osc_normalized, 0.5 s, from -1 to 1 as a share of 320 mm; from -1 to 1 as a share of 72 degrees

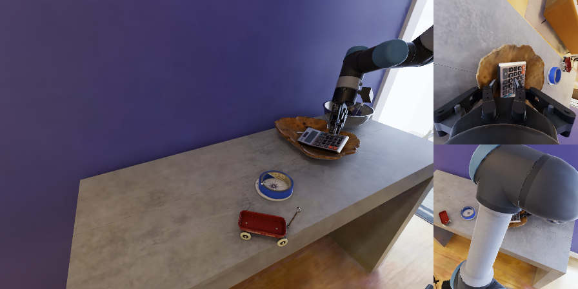R 515 65 57, -24 48 -84, -18 83 53, 39. Camera 143 768 427, 74 -42 -52, -51 -86 -3

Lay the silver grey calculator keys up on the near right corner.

[-0.002, 0.009, 0.007, 0.058, 0.017, -0.013, 0.07]
